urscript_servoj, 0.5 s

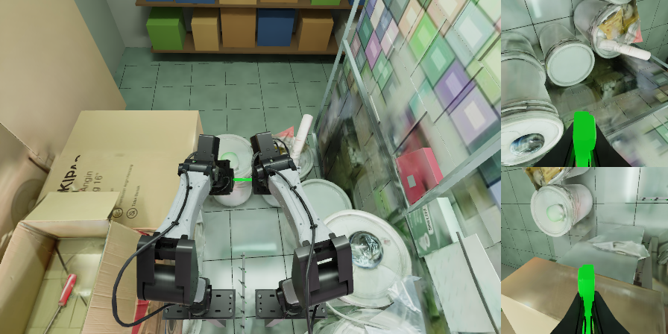R joints 15 84 70 -51 1 104, 335 -45 295, 41 9 -91, -91 0 -41, 8. L joints -6 84 65 -44 18 -96, 341 49 280, 39 -35 -86, 91 1 41, 10. Camera -94 1 1041, 54 -2 -84, -1 -100 2
servoj([0.2681, 1.4681, 1.2227, -0.8933, 0.0192, 1.8169]) # right
rq_move(235) # right
servoj([-0.1039, 1.4675, 1.1261, -0.7703, 0.3091, -1.6783]) # left
rq_move(228) # left

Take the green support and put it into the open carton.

servoj([0.2669, 1.4696, 1.2195, -0.8957, 0.0197, 1.8126]) # right
rq_move(255) # right
servoj([-0.1050, 1.4649, 1.1228, -0.7669, 0.3170, -1.6763]) # left
rq_move(255) # left
